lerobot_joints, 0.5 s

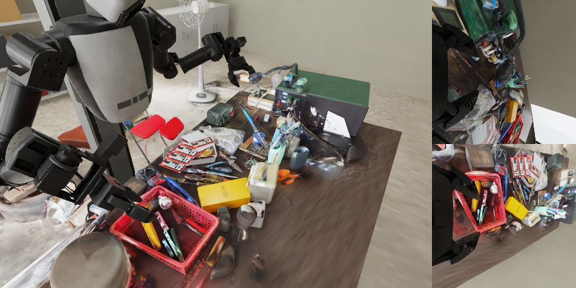R joints 7 -33 -15 -132 24 34 90, 392 -271 187, 36 49 -79, 93 -30 23, 92. L joints 22 23 67 -109 -3 28 -93, 269 558 198, 71 -39 -59, -49 -87 0, 92. Camera 762 -529 733, -42 67 -61, 84 54 1
{"right_j1.pos": 7.0, "right_j2.pos": -33.1, "right_j3.pos": -14.7, "right_j4.pos": -132.2, "right_j5.pos": 24.3, "right_j6.pos": 34.1, "right_j7.pos": 89.8, "right_grip.pos": 100, "left_j1.pos": 22.1, "left_j2.pos": 23.5, "left_j3.pos": 66.5, "left_j4.pos": -109.1, "left_j5.pos": -3.1, "left_j6.pos": 28.3, "left_j7.pos": -93.0, "left_grip.pos": 100}

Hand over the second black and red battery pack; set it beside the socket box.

{"right_j1.pos": 9.6, "right_j2.pos": -49.1, "right_j3.pos": 5.5, "right_j4.pos": -133.6, "right_j5.pos": 20.6, "right_j6.pos": 25.2, "right_j7.pos": 87.9, "right_grip.pos": 100, "left_j1.pos": 22.1, "left_j2.pos": 23.5, "left_j3.pos": 66.5, "left_j4.pos": -109.1, "left_j5.pos": -3.1, "left_j6.pos": 28.3, "left_j7.pos": -93.0, "left_grip.pos": 100}
